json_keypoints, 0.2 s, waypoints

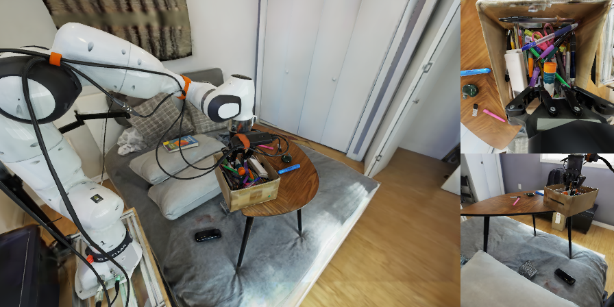R 509 -66 91, -2 0 -100, -95 30 1, 27. Camera 135 -536 575, 47 66 -58, 81 -58 0
{"arm": {"points": [511.2, -65.3, 211.0, 531.9, -72.7, 90.6, 486.7, -58.3, 91.3]}}

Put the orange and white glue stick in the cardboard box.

{"arm": {"points": [519.4, -60.7, 211.1, 549.9, -66.8, 91.3, 491.2, -49.2, 91.1]}}
